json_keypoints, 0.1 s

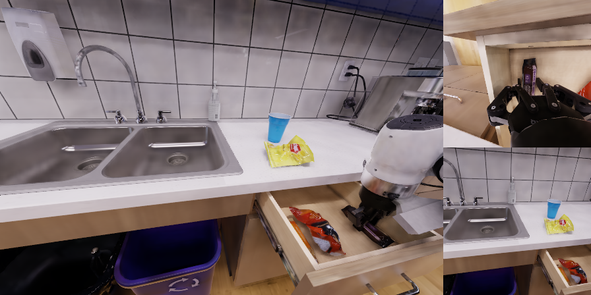R 410 -109 54, -1 -27 -96, 4 96 -27, 46. Camera 250 410 441, 86 -23 -46, -24 -97 5
{"arm": {"points": [411.2, -76.3, 169.2, 408.5, -140.9, 62.8, 411.3, -77.1, 44.8]}}

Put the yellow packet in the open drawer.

{"arm": {"points": [410.6, -72.1, 228.3, 407.6, -136.8, 121.8, 410.4, -72.5, 103.7]}}
